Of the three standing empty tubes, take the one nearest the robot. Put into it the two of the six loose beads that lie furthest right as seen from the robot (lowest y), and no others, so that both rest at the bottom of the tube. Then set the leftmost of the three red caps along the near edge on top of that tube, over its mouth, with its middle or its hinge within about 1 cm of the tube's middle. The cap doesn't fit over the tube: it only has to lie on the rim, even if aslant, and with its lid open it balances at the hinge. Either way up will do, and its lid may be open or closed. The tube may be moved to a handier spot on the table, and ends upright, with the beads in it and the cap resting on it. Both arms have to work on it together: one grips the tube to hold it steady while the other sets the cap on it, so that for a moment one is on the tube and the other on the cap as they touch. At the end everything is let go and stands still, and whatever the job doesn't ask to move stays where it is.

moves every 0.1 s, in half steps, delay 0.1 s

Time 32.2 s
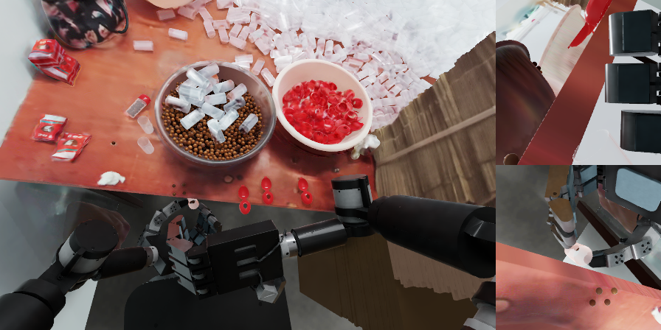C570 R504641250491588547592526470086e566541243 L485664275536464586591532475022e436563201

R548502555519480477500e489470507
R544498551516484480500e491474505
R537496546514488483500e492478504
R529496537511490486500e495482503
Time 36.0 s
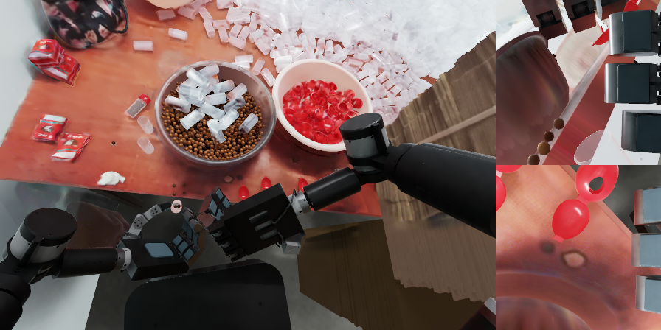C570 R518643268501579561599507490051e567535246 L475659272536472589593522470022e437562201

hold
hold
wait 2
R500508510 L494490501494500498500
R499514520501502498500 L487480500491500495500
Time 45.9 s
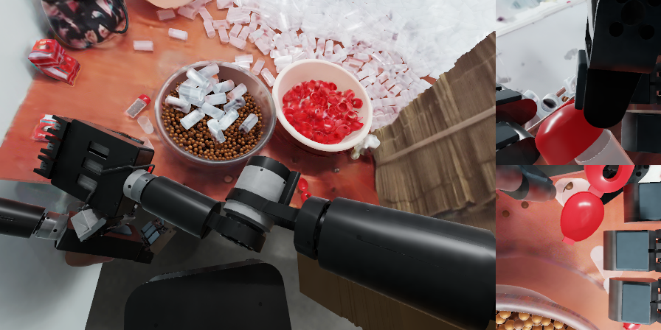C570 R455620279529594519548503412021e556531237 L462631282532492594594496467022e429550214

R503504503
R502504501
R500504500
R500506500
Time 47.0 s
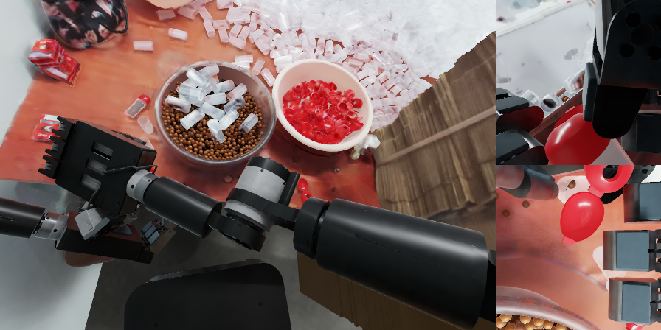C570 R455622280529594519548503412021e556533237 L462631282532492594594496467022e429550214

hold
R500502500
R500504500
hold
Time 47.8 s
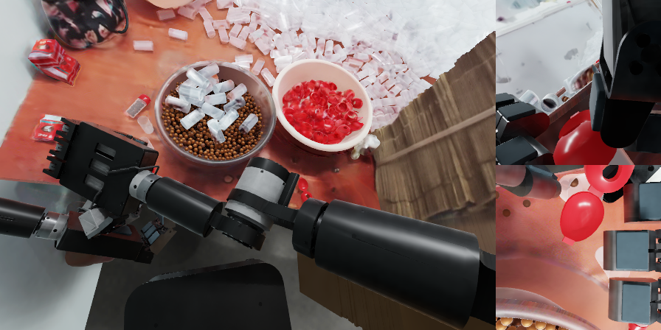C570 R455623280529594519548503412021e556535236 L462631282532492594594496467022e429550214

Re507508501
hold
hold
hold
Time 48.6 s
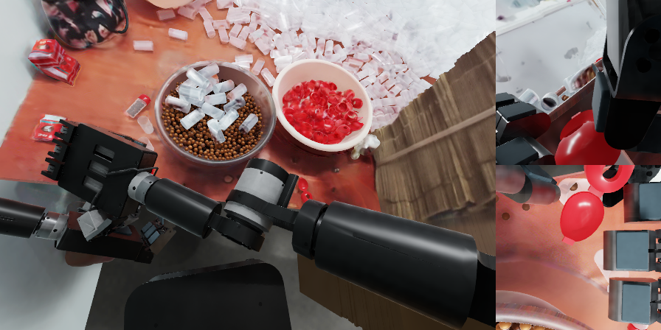C570 R455623279529594519548503412021e557536236 L462631282532492594595496468022e429550214

R501500498500500500513
R502500494500500500513
R502498494500500500510
R504498493500500500508
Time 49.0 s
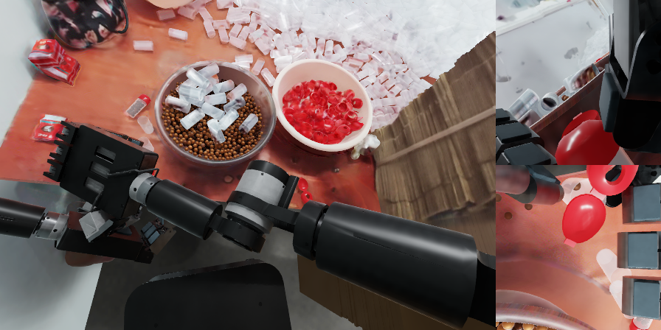C570 R455624279529594519548503412036e557536237 L462631282532492594595496468022e429550214

R501494496500500500507
R500492497500500500505
R500484500
R500478500
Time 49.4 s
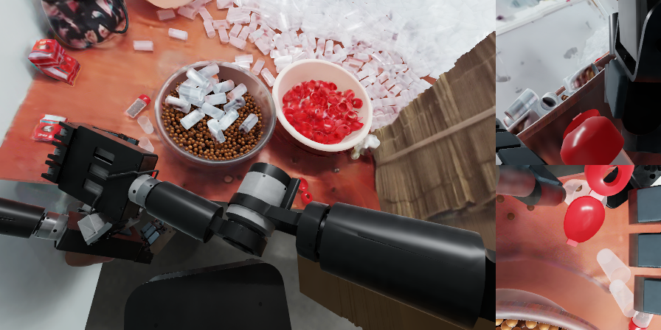C570 R456622278529594520548503412046e558534238 L462631282532492594595497468022e429550214

R500480500499500502506e516494513 L499504502
R503484500499500502506e518498512 L500506500
R506484502 L497510500
R503484503 L496514502497500500500
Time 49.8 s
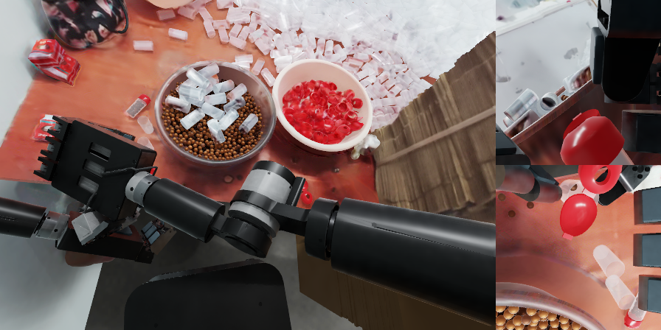C570 R456618278529594519548503412051e560532240 L462632282532492594594496468022e428551215

R502484501500502500505 L494514501
R503484500500500500505 L494514501
R501482498 L493514502
R502482501 L494514501
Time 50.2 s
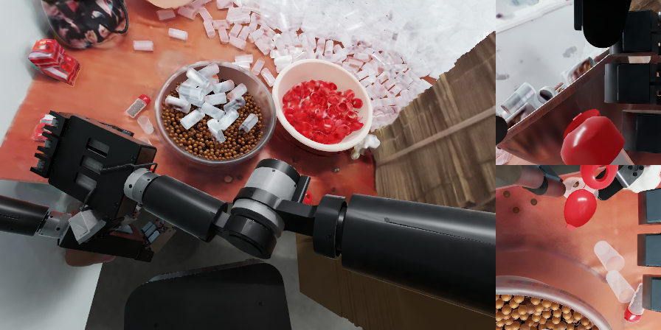C570 R457615278529594519548503412056e562529241 L461634282532493594594496467022e425552215

R503484500500502500506e515498510 L494514501497500500500
R503484500500502500506e518500510 L494514501
R503484500 L493514502
R503484500 L493514502
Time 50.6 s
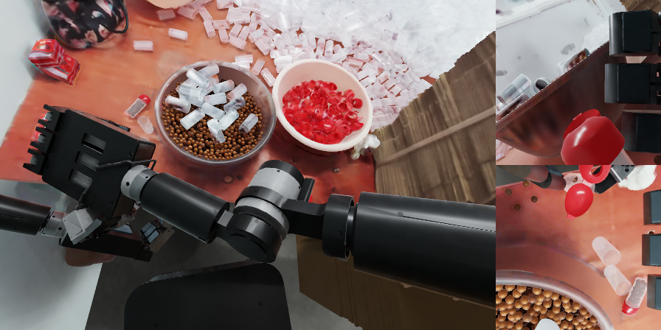C570 R457612279529594519547503412061e564527243 L460638282533494594594495467022e421553216

R502490501 L494514501497500500500
R500496500 L494514501
L494510501
L497506500
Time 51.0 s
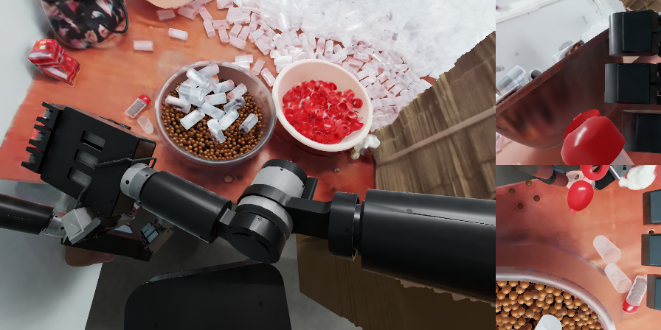C570 R458610278529594519547503412061e565526244 L459641282533495594594495467022e416553218

Re509512502 L500506500
Re510514503 L500506500
L499506502
L499508502
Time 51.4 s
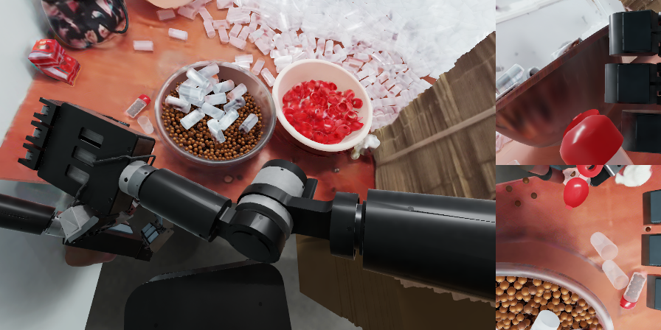C570 R458609279529594520547504412061e565527244 L459642282533495594594495467022e414553218

L497504500499498502511
L494500501499498502511e508498499
L494498501500500500511
L493498502500500500510
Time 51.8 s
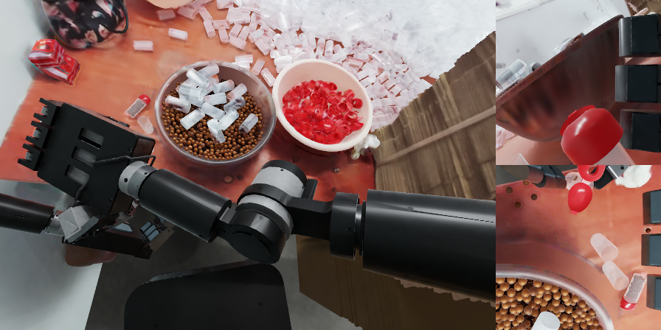C570 R458609279529594519547504412061e566527244 L458642282532496595595496468036e413553218

L492500494500500500505
Re509512502 L490500487
Re509512502 L494500482
L495500483
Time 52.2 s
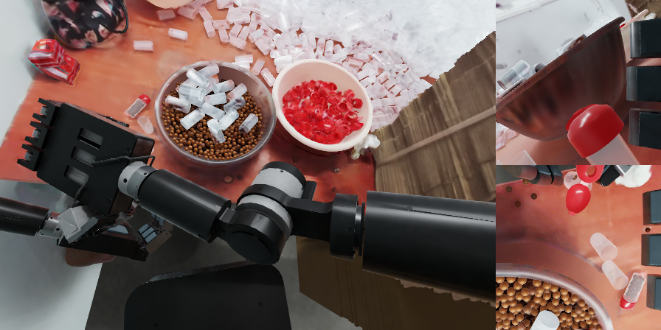C570 R457609279529594520547504412061e566528244 L456642281532495595595496468044e416554218

L497500485
L497500487
L499500489
L498500490
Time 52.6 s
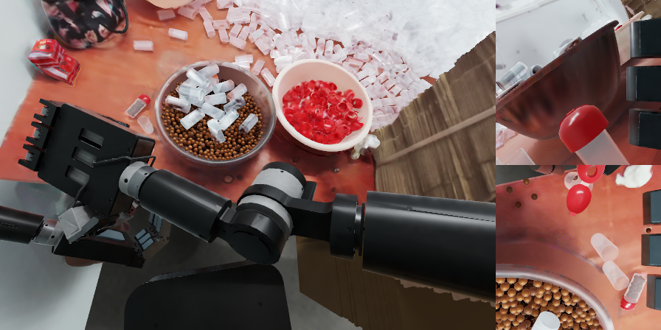C570 R458609279529594519547504412061e567529244 L455642278532495595595496468044e420555215

L499500489
L498500490
Re507510501 L498500490
Re507512501 L498500493
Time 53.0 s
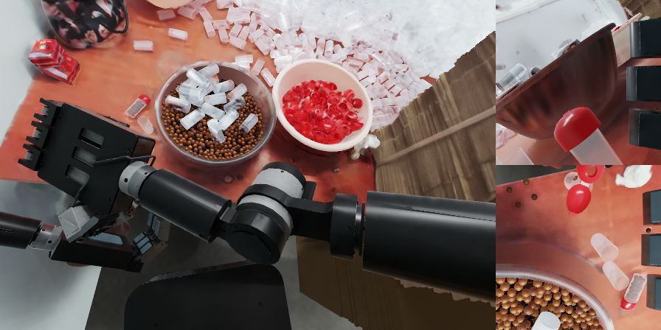C570 R458609279529594519547504412061e567529244 L455641276532495595595496468044e422556214

L499500494
L499500494
L498502493
L499500494
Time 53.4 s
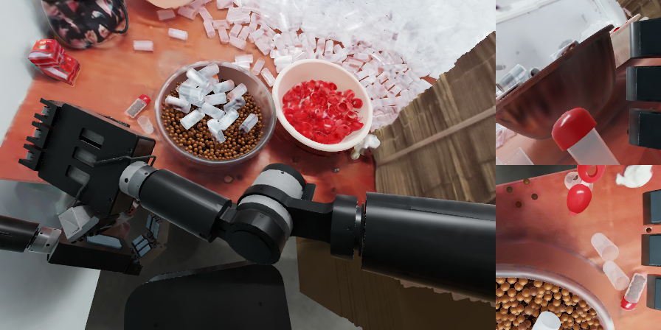C570 R458609279529594519547504412061e567530244 L454641275532495595595496468044e424556213

L498500496
L498500496
L499500494
L499500494
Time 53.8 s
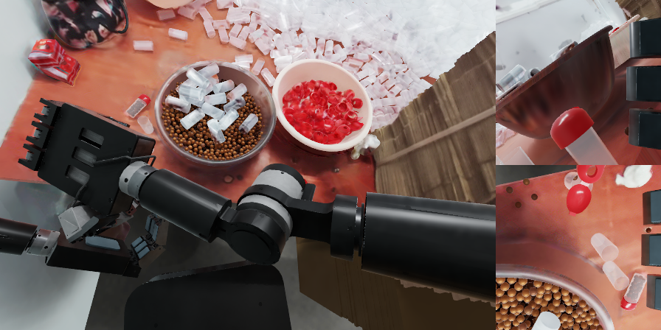C570 R458609279529594519547504412061e568530244 L454641274532495595595496468044e425557213

L498500496
L498500496
Re507510501 L499500494
Re507512501 L499502494
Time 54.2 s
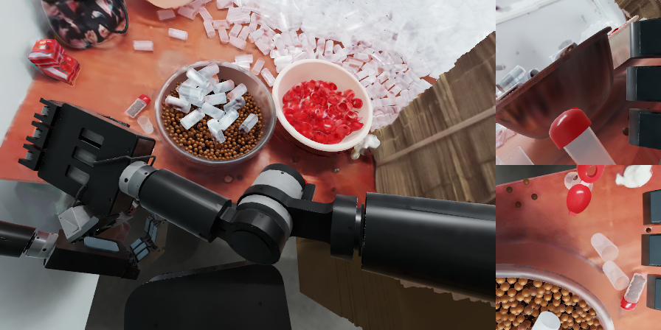C570 R458609279529594519547504412061e568530244 L454641273532495595595496468044e425557212

L498502496
hold
hold
hold
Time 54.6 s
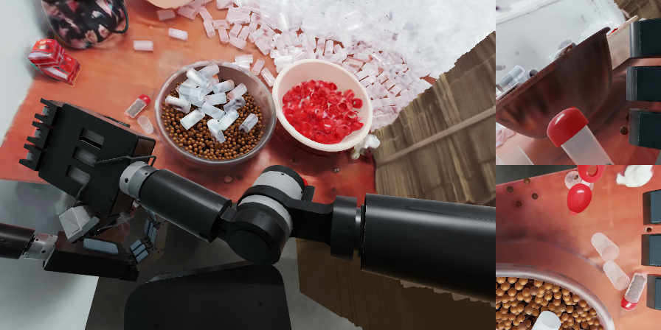C570 R458609279529594519547504412061e568532244 L453641273532495595595496468044e426557212

hold
hold
hold
hold
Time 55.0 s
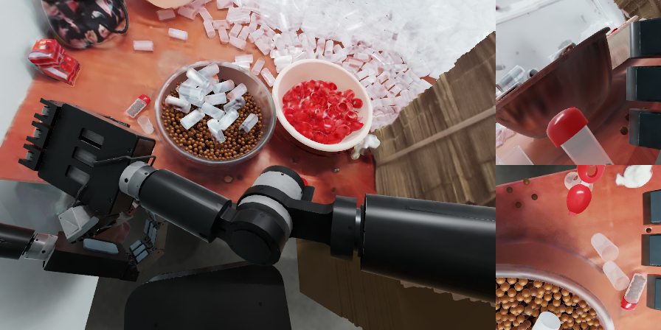C570 R458609279529594519547504412061e568532244 L453641273532495595595496468044e426557212

hold
hold
hold
hold
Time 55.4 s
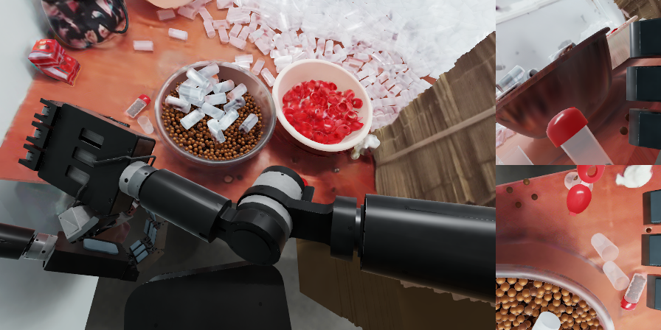C570 R458609279529594519547504412061e568532244 L453641273532495595595496468044e426557212

hold
hold
hold
hold
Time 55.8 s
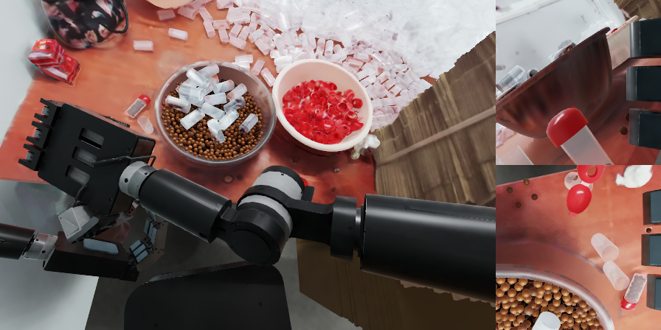C570 R458609279529594519547504412061e568532244 L453641273532495595595496468044e426557212

hold
hold
hold
hold
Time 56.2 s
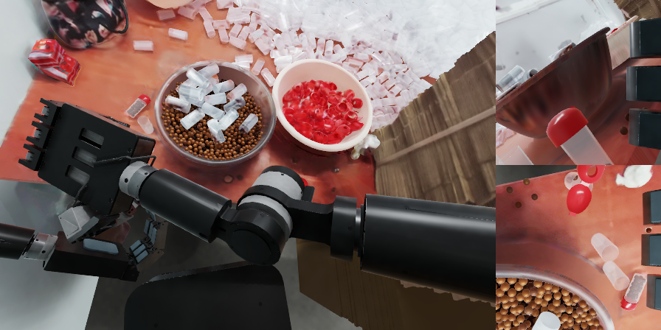C570 R458609279529594519547504412061e568532244 L453641273532495595595496468044e426557212

done
